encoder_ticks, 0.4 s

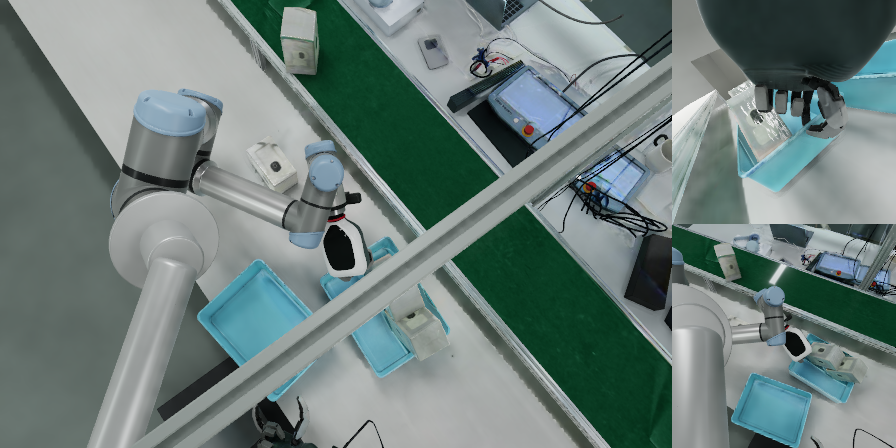R joints -4 -84 123 -187 -117 91, -27 -12 161, 31 95 3, -95 30 7, 96, tips 39 54 200, 47 167 207, 32 113 125, 3 132 142, -23 143 118. L joints -38 -111 -124 31 150 159, 325 227 90, 0 0 -100, 4 -100 0, 2, tips -17 110 182, -19 125 188, -19 114 125, -3 124 104, 16 127 84. Camera 152 3 1516, 14 23 -96, 86 -51 0
2006,1090,3450,-84,716,3084,96,39,54,200,47,167,207,32,113,125,3,132,142,-23,143,118,1615,789,638,2402,3759,3860,2,-17,110,182,-19,125,188,-19,114,125,-3,124,104,16,127,84

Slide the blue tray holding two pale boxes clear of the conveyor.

2010,1095,3418,-56,714,3086,96,39,54,200,47,167,207,32,113,125,3,132,142,-23,143,118,1583,841,624,2339,3785,3834,0,-17,110,182,-19,125,188,-19,114,125,-3,124,104,16,127,84
